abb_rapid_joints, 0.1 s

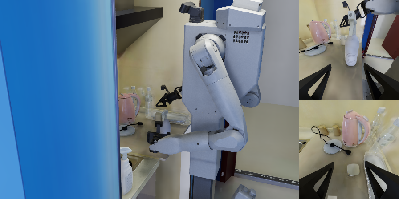R joints 35 -11 -8 123 -12 -31 5, 410 -295 189, 85 6 -53, 7 -100 -1, 83. L joints -31 8 -2 -104 -4 -15 70, 278 44 122, 23 -96 -17, -97 -23 0, 87. Camera -316 1677 984, 35 -87 -34, -93 -38 0
T_ROB_R: MoveAbsJ [34.7,-11.5,-7.8,123.1,-11.6,-31.0,4.6], vmax, fine, tool0;
T_ROB_R: g_MoveTo 82.6;
T_ROB_L: MoveAbsJ [-31.1,7.8,-1.9,-103.8,-4.1,-14.7,70.2], vmax, fine, tool0;
T_ROB_L: g_MoveTo 87.0;

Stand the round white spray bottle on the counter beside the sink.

T_ROB_R: MoveAbsJ [35.1,-12.4,-8.2,122.6,-11.8,-31.0,5.2], vmax, fine, tool0;
T_ROB_R: g_MoveTo 82.1;
T_ROB_L: MoveAbsJ [-30.1,7.7,-2.8,-102.9,-4.2,-15.1,70.6], vmax, fine, tool0;
T_ROB_L: g_MoveTo 88.3;
